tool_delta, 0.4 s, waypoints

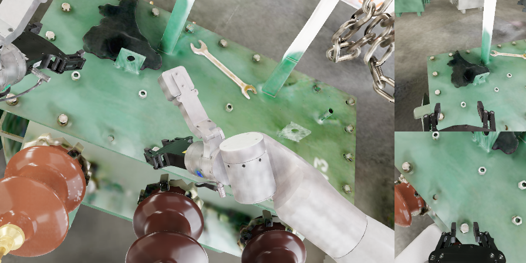R 165 670 280, -28 87 41, 83 0 55, 33. L -38 549 385, 36 58 73, 90 0 -44, 70. Camera 698, 31 86 42, 94 -34 0

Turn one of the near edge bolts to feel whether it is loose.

R496501510499500500497
